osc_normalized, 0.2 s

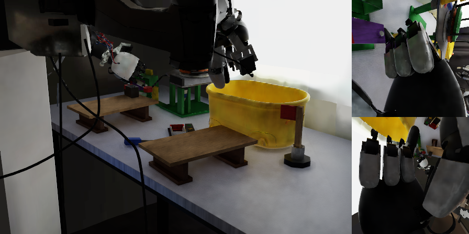R 315 -179 212, -16 31 -94, -88 -48 -1, 40, tips 33 107 75, 35 42 81, 22 77 10, 38 76 -3, 52 74 -17. L 492 463 68, 39 21 -90, 25 -96 -12, 54, tips 31 -108 76, 32 -28 79, 21 -71 12, 36 -70 -1, 51 -70 -13. Camera -400 -886 438, 60 74 -30, 78 -63 0

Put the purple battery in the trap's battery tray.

[0.000, 0.000, 0.000, 0.000, 0.000, 0.000, 0.04, 0.000, 0.000, 0.000, 0.000, 0.000, 0.000, 0.000, 0.000, 0.000, 0.000, 0.000, 0.000, 0.000, 0.000, 0.000, 0.014, 0.032, -0.022, 0.004, -0.016, 0.006, 0.77, 0.000, 0.000, 0.000, 0.000, 0.000, 0.000, 0.000, 0.000, 0.000, 0.000, 0.000, 0.000, 0.000, 0.000, 0.000]
